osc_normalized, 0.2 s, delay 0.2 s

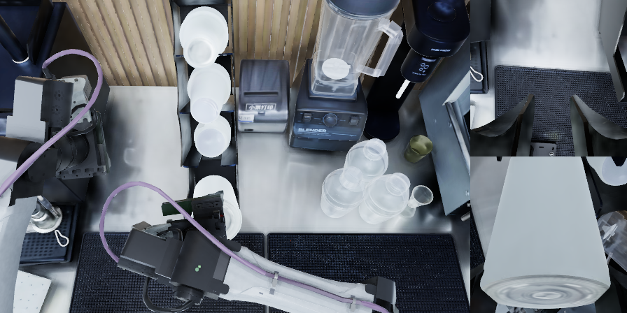R 226 51 251, 70 3 -72, 71 14 69, 75. L 295 269 327, 57 0 -82, 9 -99 5, 32. Camera -3 4 948, 45 3 -89, 3 -100 -2

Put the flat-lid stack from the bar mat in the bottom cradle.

[0.021, 0.011, -0.034, -0.014, 0.004, -0.015, 0.18, 0.000, 0.000, 0.000, 0.000, 0.000, 0.000, 0.26]
